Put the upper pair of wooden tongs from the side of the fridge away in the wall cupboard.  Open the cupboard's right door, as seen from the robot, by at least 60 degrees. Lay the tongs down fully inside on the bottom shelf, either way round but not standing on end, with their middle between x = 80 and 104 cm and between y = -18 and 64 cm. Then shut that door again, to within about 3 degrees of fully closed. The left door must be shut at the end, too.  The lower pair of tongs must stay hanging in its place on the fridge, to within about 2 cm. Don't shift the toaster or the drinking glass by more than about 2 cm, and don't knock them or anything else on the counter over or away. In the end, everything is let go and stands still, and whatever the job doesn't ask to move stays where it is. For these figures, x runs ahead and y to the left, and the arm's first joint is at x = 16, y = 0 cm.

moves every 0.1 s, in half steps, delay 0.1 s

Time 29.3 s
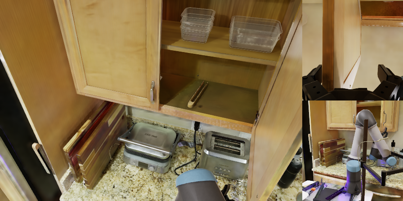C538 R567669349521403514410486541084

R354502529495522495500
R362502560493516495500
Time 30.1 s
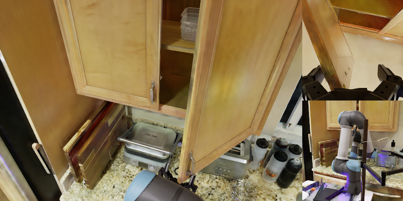C538 R521670375519405524415496552084

R424504632477474505500
R436504637475472505500
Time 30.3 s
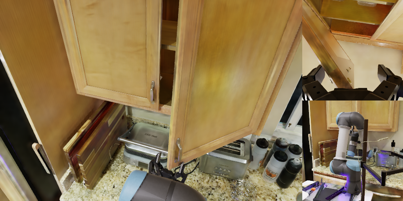C538 R512670390519408534410498544084

R443504642475472505500
R457504646477478505500
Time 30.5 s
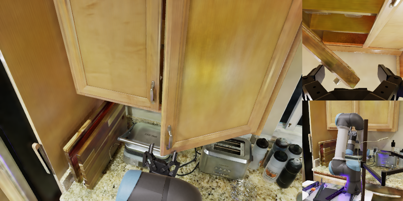C538 R507670403517411543407500536084

R467504649479482508500
R480504639481488506500
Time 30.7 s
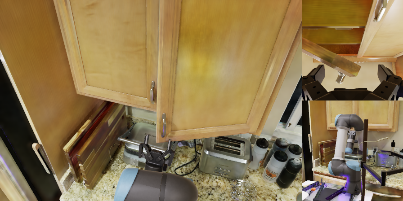C538 R504670417516414549405500530084

R487504627483490506500
R497504608486494502500
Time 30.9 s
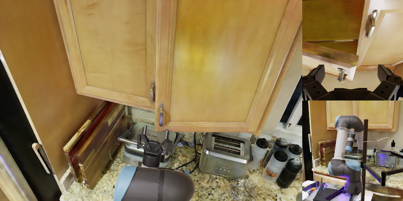C538 R503671429515418554404500527084

R501504597490496503500
R502502569492498501500
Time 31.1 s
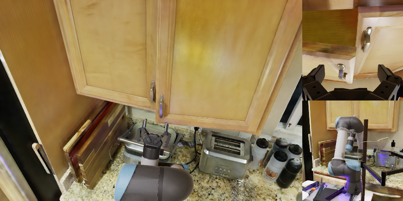C538 R503671438515420558403500526084

R502502551
R499502524
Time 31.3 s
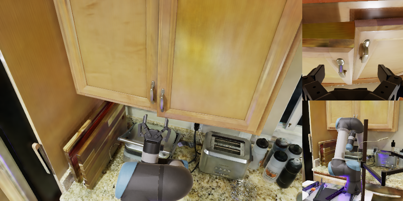C538 R503671443515421559403500526084

R499504512
hold
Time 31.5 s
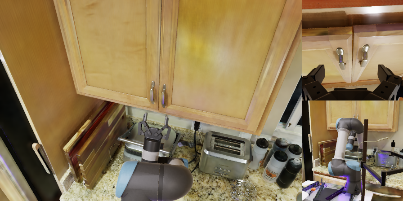C538 R503671444515421559403500526084

hold
hold
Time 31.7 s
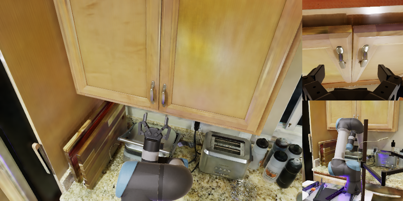C538 R503671444515421559403500525084

hold
R496504485
R492506469
R483510436
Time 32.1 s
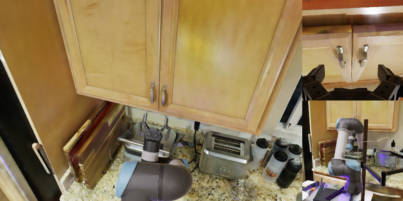C538 R502672442515421560403500525084

R476514413
R477512419
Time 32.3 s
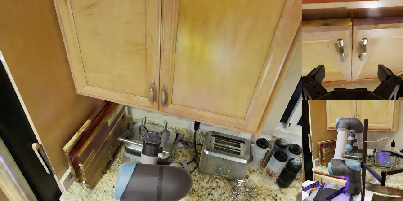C538 R501673437515421560403500525084

R483506440
R493500471
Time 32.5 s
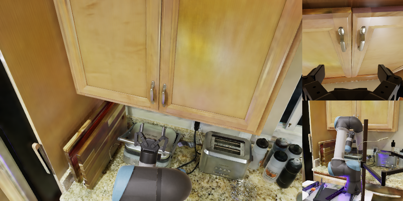C538 R499674429515421560403500525084

R498498486
hold
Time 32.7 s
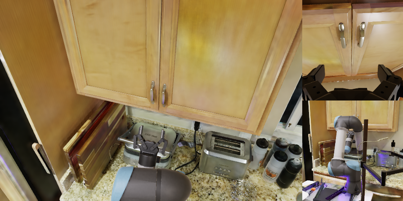C538 R499674427515421560403500525084

hold
hold
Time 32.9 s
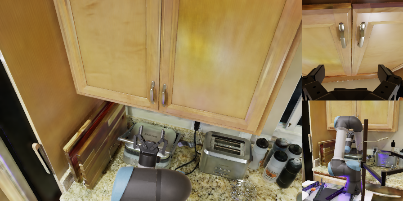C538 R499674427515421560403500525084

hold
hold
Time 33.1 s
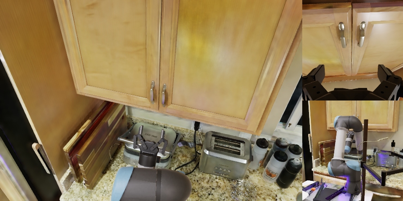C538 R499674427515421559403500525084

hold
hold
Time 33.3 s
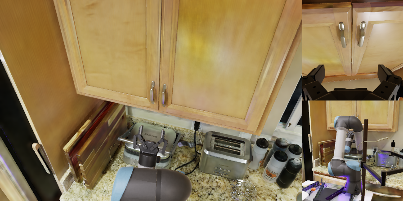C538 R499674427515421559403500525084

hold
hold
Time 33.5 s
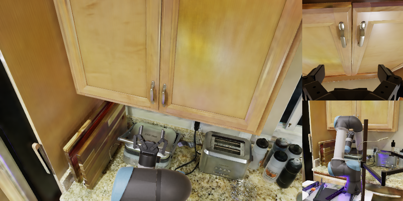C538 R499674427515421559403500525084

hold
hold
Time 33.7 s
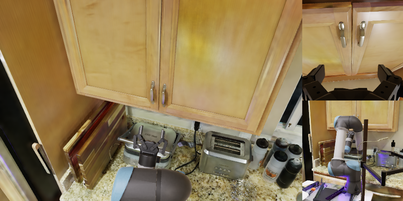C538 R499674427515421559403500525084

hold
hold
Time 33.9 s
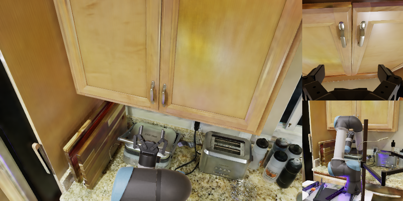C538 R499674427515421559403500525084

done
